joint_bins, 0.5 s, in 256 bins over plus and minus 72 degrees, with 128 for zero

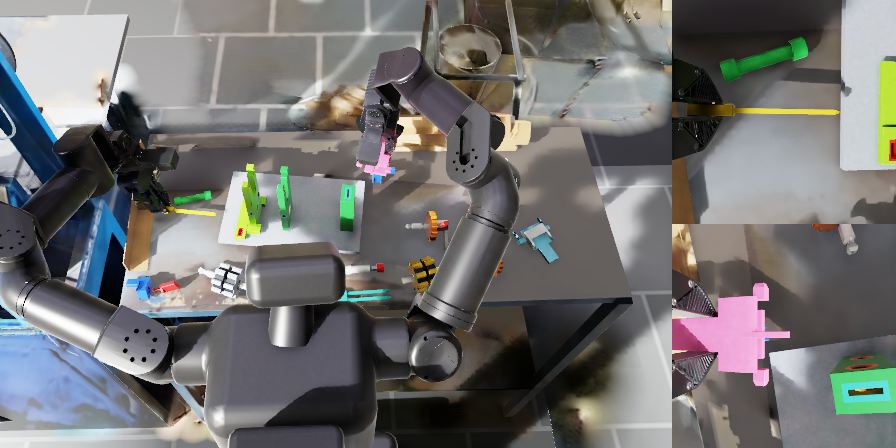R joints 49 -154 -43 -71 -9 -40 59, 569 -188 170, 24 -7 -97, 28 96 0, 30. L joints -105 65 -111 -87 21 11 -75, 487 353 49, -2 -23 -97, -99 12 0, 12. Camera -323 -65 1276, 52 -1 -85, -2 -100 0

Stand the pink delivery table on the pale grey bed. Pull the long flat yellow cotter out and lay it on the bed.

128 120 124 125 124 133 130 39 130 127 128 129 128 127 130 0
